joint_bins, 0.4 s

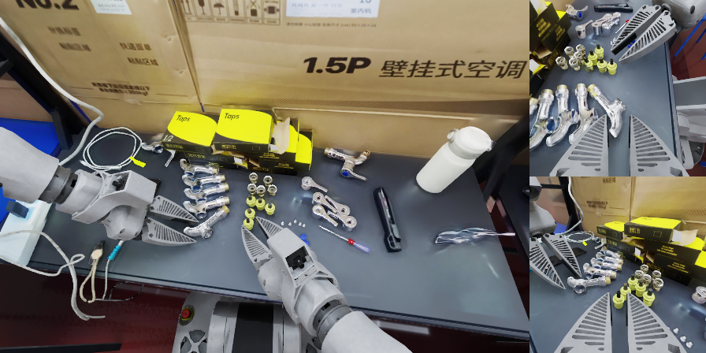R joints -86 -31 -23 -128 32 -51 -4, 546 8 51, 69 51 -51, 59 -81 0, 26. L joints 28 57 67 -86 -24 20 -66, 540 151 31, 4 -57 -82, -100 -9 1, 36. Camera 353 -37 562, 53 5 -85, 5 -100 -2

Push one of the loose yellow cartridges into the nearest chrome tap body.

130 129 125 133 126 131 129 56 123 129 137 129 123 125 132 79
